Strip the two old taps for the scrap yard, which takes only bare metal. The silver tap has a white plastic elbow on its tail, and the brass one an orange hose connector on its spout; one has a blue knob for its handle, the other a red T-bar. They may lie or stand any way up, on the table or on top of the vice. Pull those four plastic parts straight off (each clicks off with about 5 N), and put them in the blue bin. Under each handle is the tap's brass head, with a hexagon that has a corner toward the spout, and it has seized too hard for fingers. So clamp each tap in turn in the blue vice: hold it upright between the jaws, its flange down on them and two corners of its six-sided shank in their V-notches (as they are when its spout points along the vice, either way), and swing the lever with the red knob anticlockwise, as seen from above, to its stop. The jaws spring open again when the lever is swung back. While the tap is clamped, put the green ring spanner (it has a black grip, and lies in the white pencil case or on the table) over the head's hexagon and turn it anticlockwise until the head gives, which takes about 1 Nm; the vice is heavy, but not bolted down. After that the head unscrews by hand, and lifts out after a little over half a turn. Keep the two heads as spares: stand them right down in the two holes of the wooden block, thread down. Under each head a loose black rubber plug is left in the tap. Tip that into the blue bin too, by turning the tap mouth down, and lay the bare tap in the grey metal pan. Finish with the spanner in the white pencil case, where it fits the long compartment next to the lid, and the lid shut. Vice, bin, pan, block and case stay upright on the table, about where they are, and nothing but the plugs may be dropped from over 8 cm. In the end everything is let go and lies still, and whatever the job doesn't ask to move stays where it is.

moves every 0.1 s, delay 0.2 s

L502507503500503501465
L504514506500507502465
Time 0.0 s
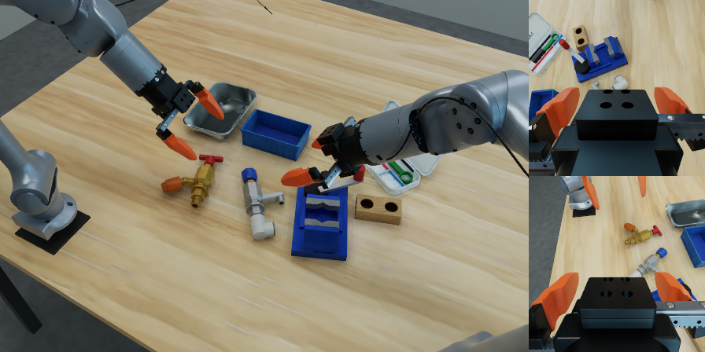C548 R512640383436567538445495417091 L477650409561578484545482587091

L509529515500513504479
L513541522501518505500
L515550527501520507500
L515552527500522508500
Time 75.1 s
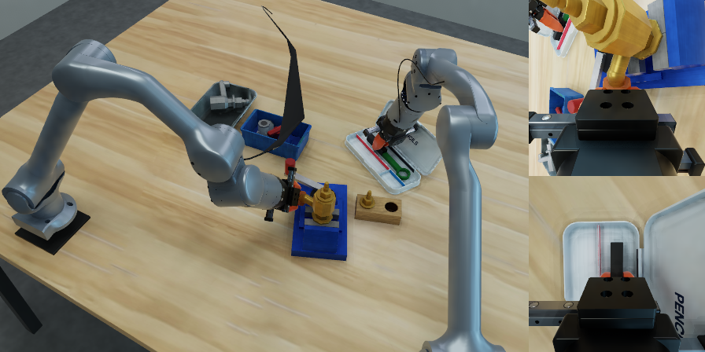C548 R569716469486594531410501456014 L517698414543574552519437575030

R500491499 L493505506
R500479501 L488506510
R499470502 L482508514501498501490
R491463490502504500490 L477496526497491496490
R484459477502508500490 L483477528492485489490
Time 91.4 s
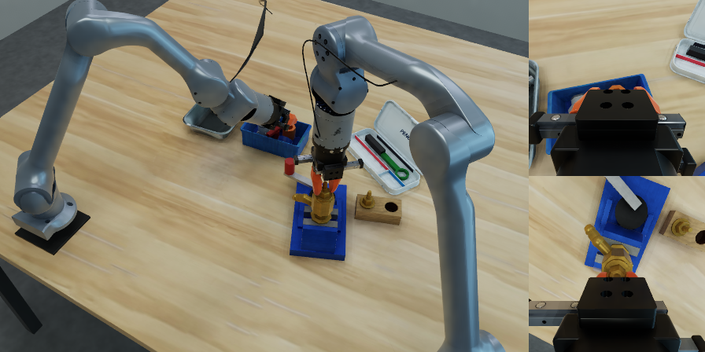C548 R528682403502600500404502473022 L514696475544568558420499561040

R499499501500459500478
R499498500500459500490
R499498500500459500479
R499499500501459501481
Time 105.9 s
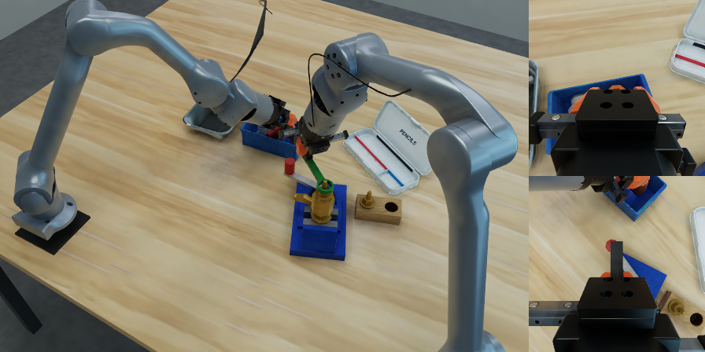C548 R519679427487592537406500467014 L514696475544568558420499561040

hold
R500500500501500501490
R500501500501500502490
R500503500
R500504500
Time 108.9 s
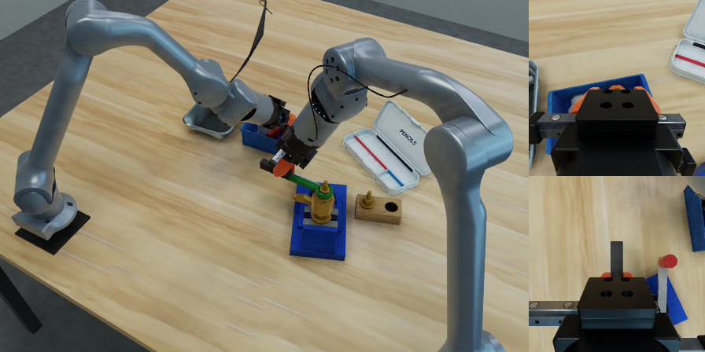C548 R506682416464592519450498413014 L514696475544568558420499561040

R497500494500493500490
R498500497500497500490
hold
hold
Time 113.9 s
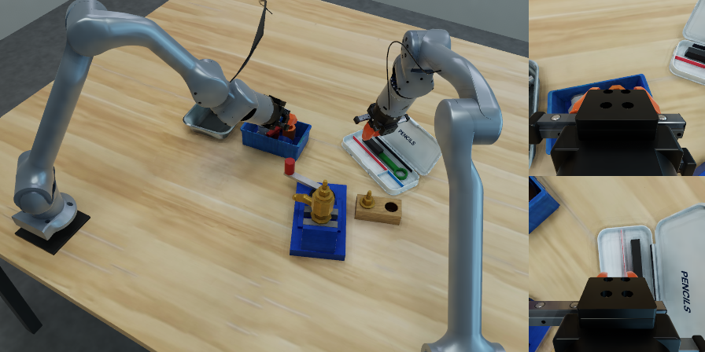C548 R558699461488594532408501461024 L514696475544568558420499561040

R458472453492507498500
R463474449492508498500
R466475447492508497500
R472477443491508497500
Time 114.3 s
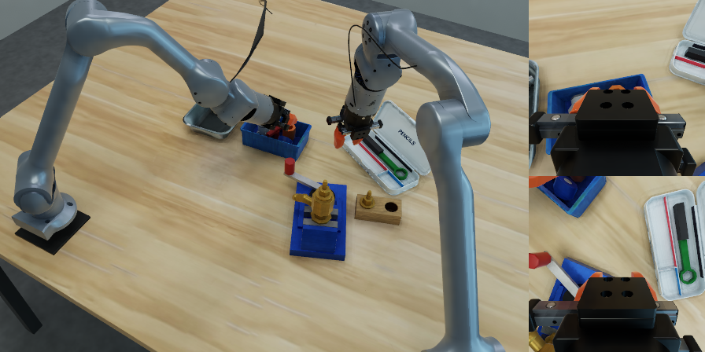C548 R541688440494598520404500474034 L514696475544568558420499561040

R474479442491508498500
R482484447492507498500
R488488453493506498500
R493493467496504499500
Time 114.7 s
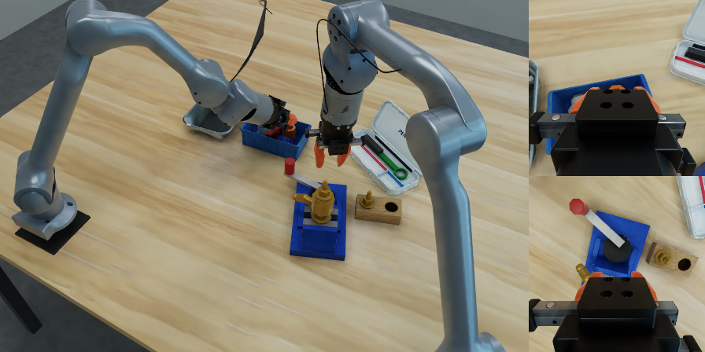C548 R531679416500600506401500488034 L514696475544568558420499561040

R496497480498502499500
R498499491
R499500497
hold
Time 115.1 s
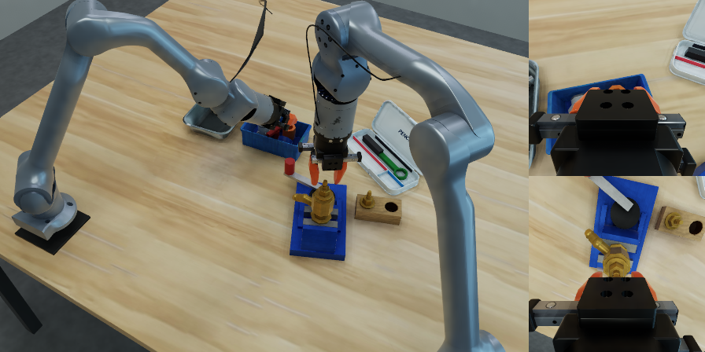C548 R528676404502600500400502493034 L514696475544568558420499561040

hold
hold
R501506501
R501513500
R501513499
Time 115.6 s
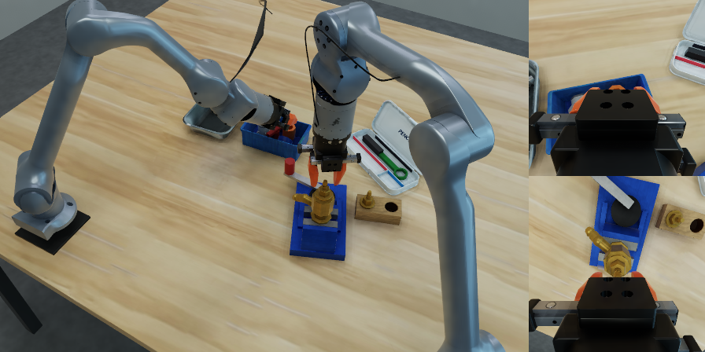C548 R528677404502600500400502493034 L514696475544568558420499561040

R501511499
R501506500499500500466
R501501500499500500466
R500500501500500500481
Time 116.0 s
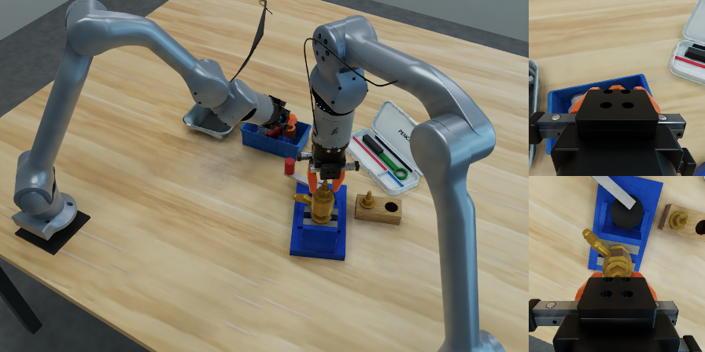C548 R528682403502600500400502493027 L514696475544568558420499561040

R500500500500500500481
R500500500500500500481
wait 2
R500500500500495500490
R500500500500490500490
R500500501500478501490
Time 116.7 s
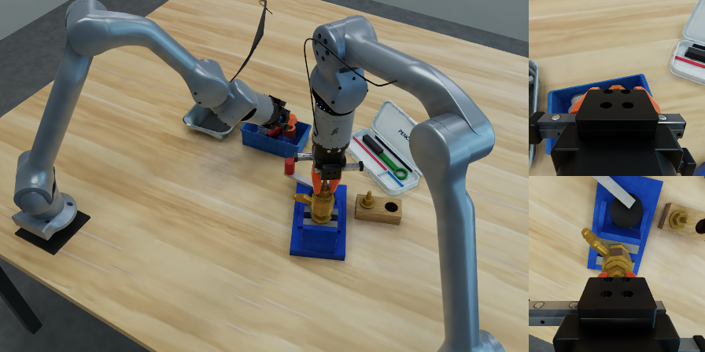C548 R528682403502600500400502491020 L514696475544568558420499561040

R500500501500468501490
R500499500500464500490
R500499500500460500490
R500499500500459500490
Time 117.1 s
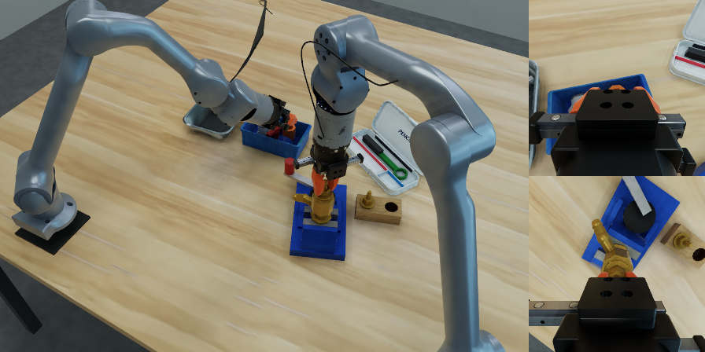C548 R528682403501600500411501454020 L514696475544568558420499561040

R500499500500460500490
R500499500500460500490
R499499500500460500490
R499499500500459501490
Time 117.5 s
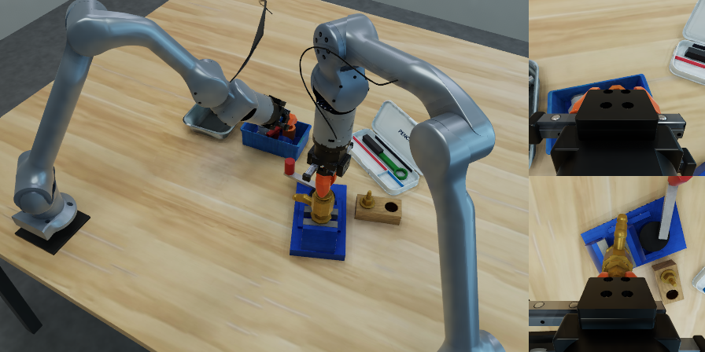C548 R528681403501600501456501410020 L514696475544568558420499561040

R499499500500459501490
R499500500500460500490
R499500500500459500490
R499499500500461500490
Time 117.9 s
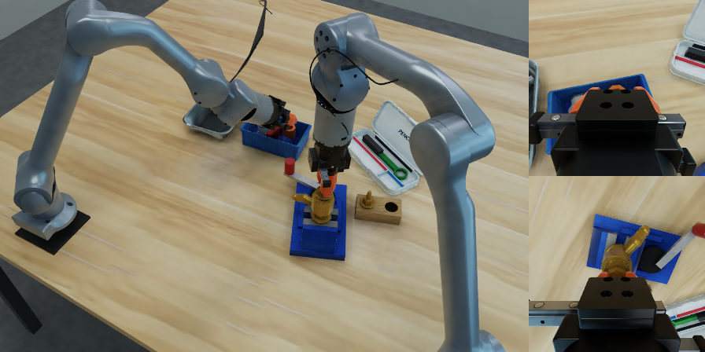C548 R528681403499600501519501402020 L514696475544568558420499561040

R499500500500463501490
R499500499500469501490
R499500499500476500490
R499500499500484500490
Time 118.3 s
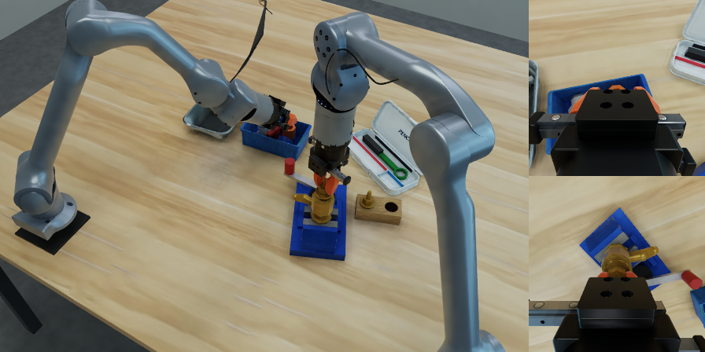C548 R529680403498600501571501429020 L514696475544568558420499561040

R499500499500490500490
R499500499500495500490
hold
hold
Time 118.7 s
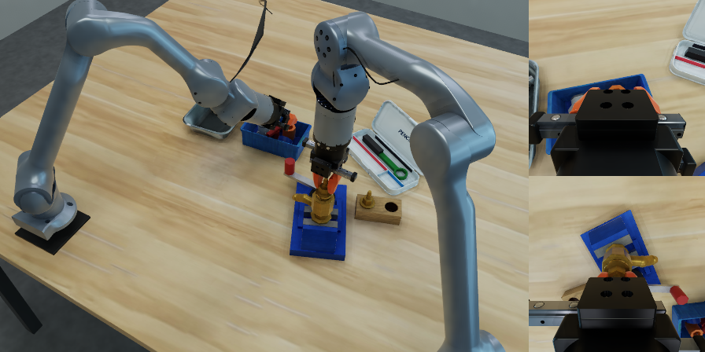C548 R529680403498600500584502446020 L514696475544568558420499561040

hold
R500498499
R500495500
R500492500
R500491500
R500492501
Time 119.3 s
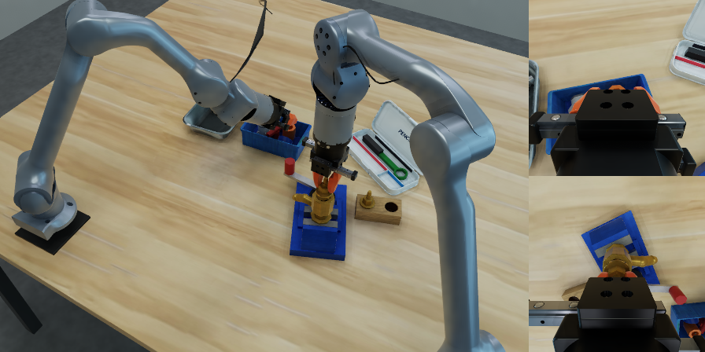C548 R529679403498600500585501447020 L514696475544568558420499561040

R500493501
R500496501
hold
hold
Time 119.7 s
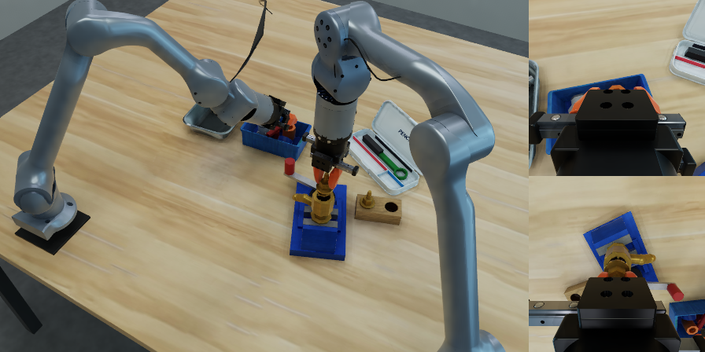C548 R529676403498600500585501447020 L514696475544568558420499561040

hold
R508496498500506500490
R516492495500511500490
R530492496500519500490
R540495498500526500490
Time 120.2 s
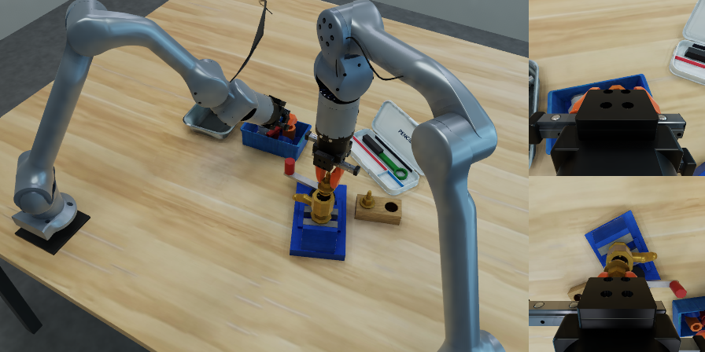C548 R530675402498600500582501442020 L514696475544568558420499561040

R544505504500529500490
R543513509500529500490
R542522513500529500490
R542529517500528500490
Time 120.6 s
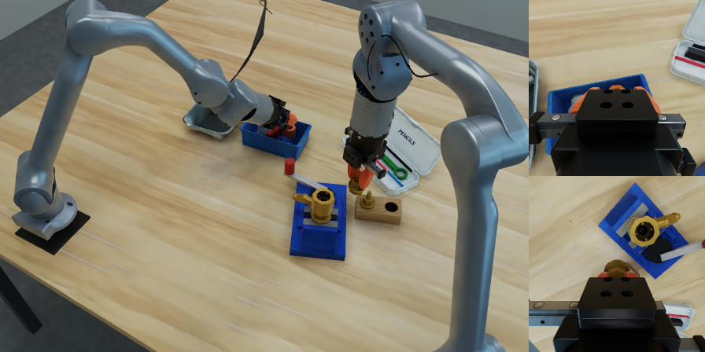C548 R545675403499600501555501416020 L514696475544568558420499561040

R540538520499527500490
R537543523499527500490
R527539520499520500490
R519534516499514500490
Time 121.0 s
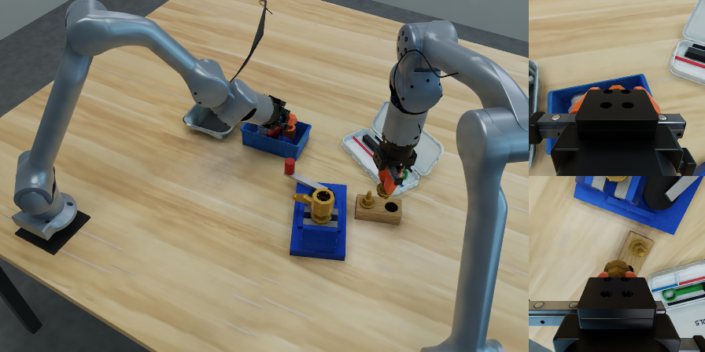C548 R561689411499600502516502401020 L514696475544568558420499561040

R510522509499507500490
R504513501
R501506500
R501502499
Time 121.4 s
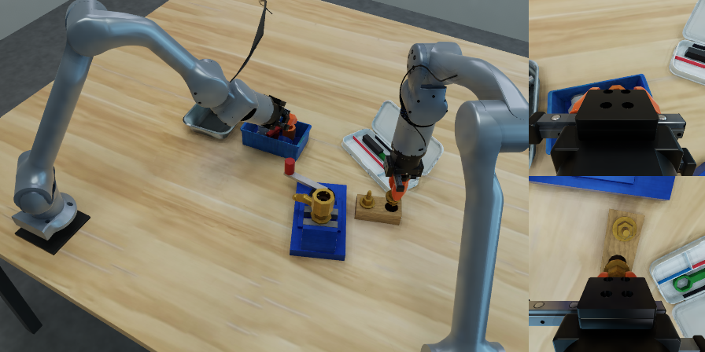C548 R568700417499600501500501400020 L514696475544568558420499561040

hold
hold
R501502500
R501504500
R501505500
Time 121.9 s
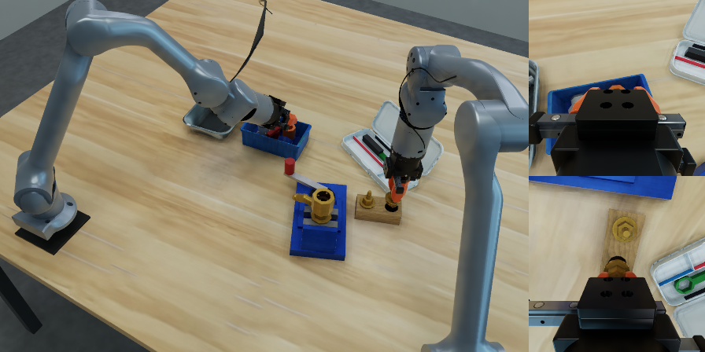C548 R568701417499600501500501400020 L514696475544568558420499561040

R501505500
R501504500
R501504500
R501504500
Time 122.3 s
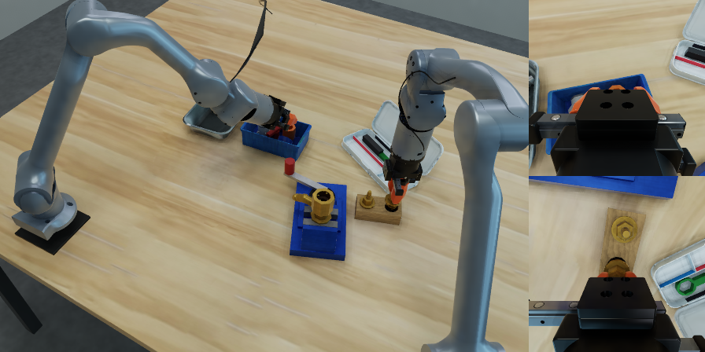C548 R568703417499600501500501400020 L514696475544568558420499561040

R500505499
R500505499
R500505499
R500504500
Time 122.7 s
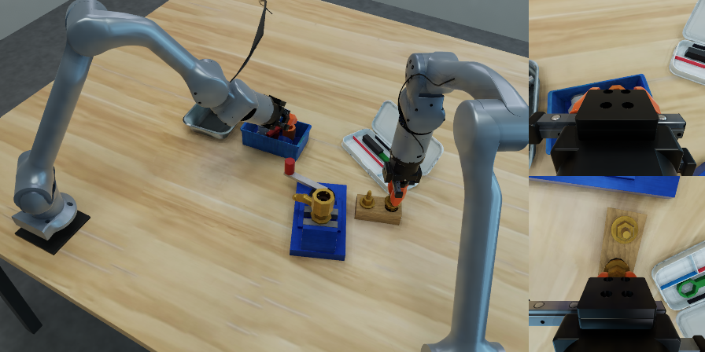C548 R568705417499600501500501400020 L514696475544568558420499561040

R500504500
R500504500
R500504499
R500504499
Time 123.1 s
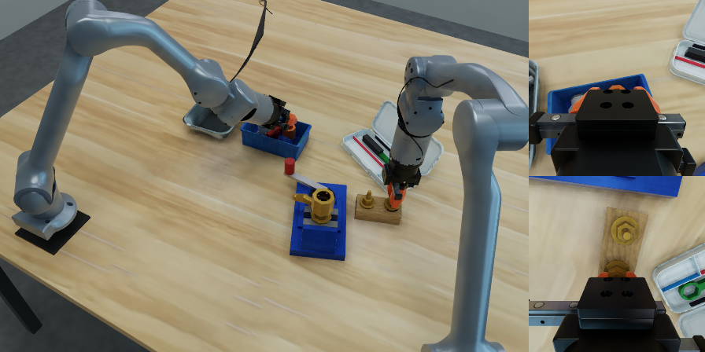C548 R568706417499600501500501400020 L514696475544568558420499561040

R500503500
hold
hold
hold
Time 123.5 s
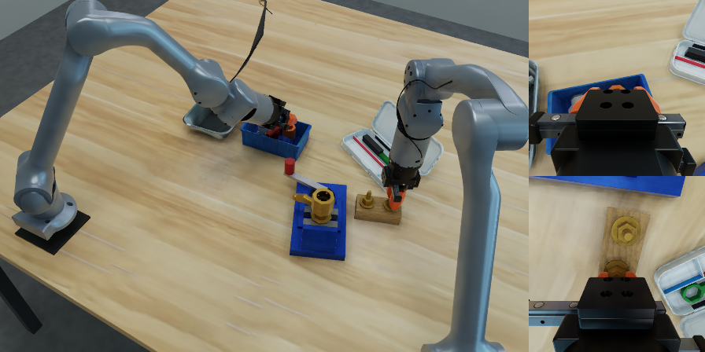C548 R568708417499600501500501400020 L514696475544568558420499561040

hold
R500500500500501501514 L500492494500500499513
R500500500500501501514 L501483488501500499513
R501493500500500500511 L505467472503501497507
R501486500 L508456458505501496500
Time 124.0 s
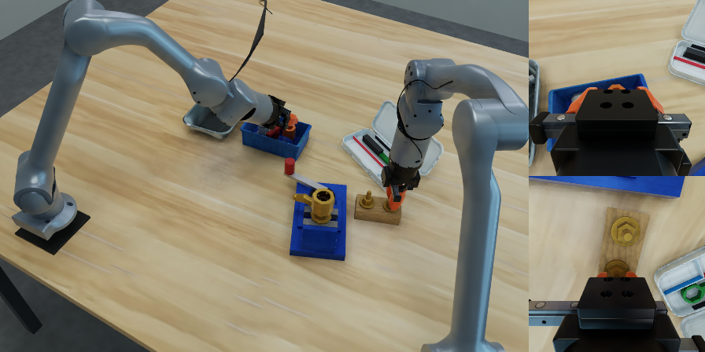C548 R568708417499600501499501400027 L513694474544568559420499560049

R500473501 L510456446506501495500
R499464501 L511461441506502494500
R477468507503506501500 L511471435507502495500
R456476512504511502500 L511478432507501495500
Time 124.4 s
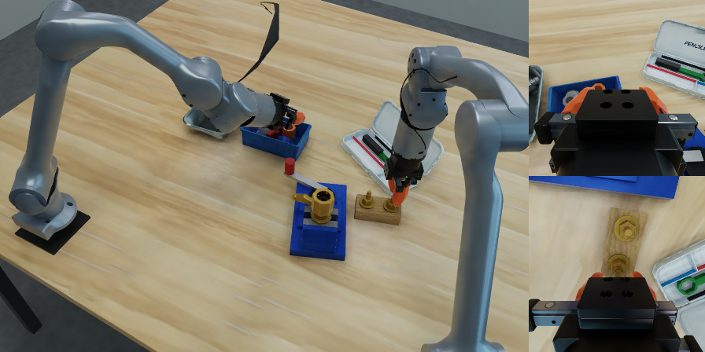C548 R568700416499600500499500400033 L516678456547561564420499560053

R443483512504510502467 L512492429507502495500
R440489512505511502467 L512501429508502494500
R438494511504511502482 L510514430508502495500
R439496512504511502500 L510523432507503496500
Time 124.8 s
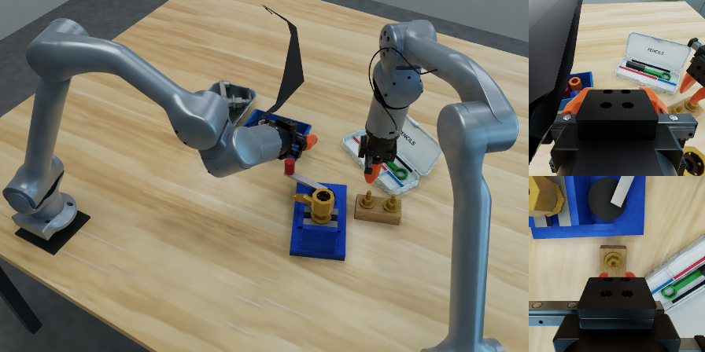C548 R550690421497600507482506402009 L520670429552549570420500560053

R440501511504511502500 L508530444506502497500
R500500500500500500505 L500500500500500500500
R500500500500500500505 L500500500500500500500
R506497508501515501505 L499489513500493493500
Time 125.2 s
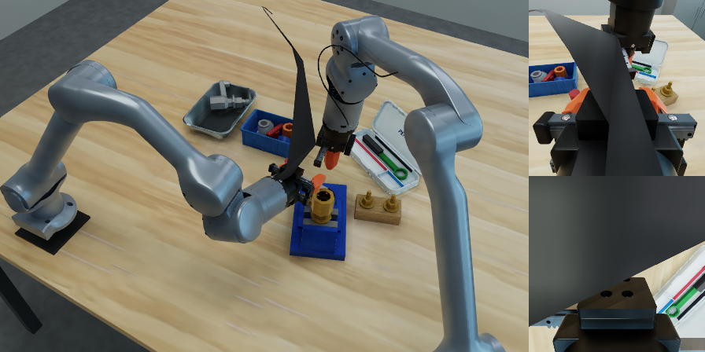C548 R532689425496599511469510405000 L522676410555542573421499561052

R492500502501501500505 L502505493
R500500500500500500505
R500500500500500500505
R500500500500500500505
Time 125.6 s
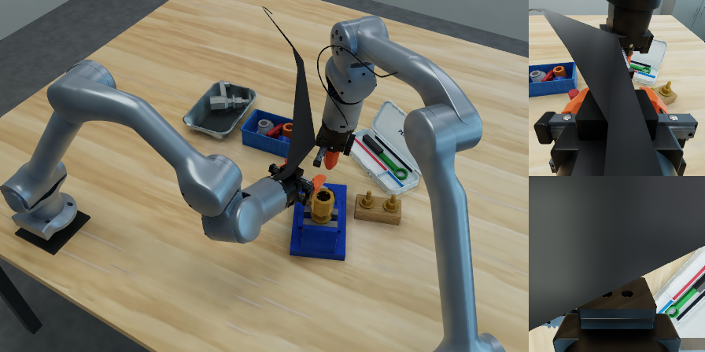C548 R533689426497599513463510408000 L522675412554540574419501559053

R500500500500500500505
R500500500500500500505 L497497500503502505500
R500500500500500500505 L493494499506504509500
R500500500500500500505 L491490496509508514500
R500500500500500500505 L490488495513511520500
R500500500500500500505 L491489495514511521500
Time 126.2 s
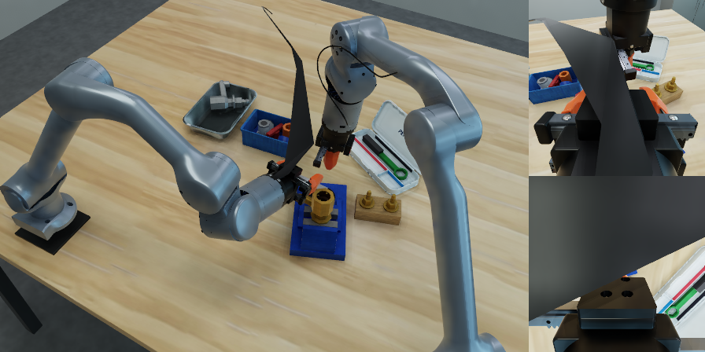C548 R533689426497599512463510408000 L520673412553540574422488562053

R500500500500500500505 L493491494513511520500
R500500500500500500505 L494493494513512520500
R500500500500500500505 L495494494514512521500
R500500500500500500505 L495496494514512521500
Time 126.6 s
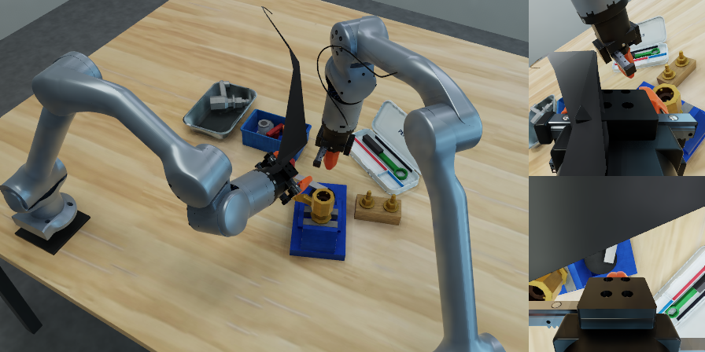C548 R533689426497599512463510408000 L517669410553542574443452567053

R500500500500500500505 L496496494513512521500
R493501501500501500500 L497497495513512521500
R485502502501502501500 L498498494513512520500
R468505503502503501500 L498499494514512520500
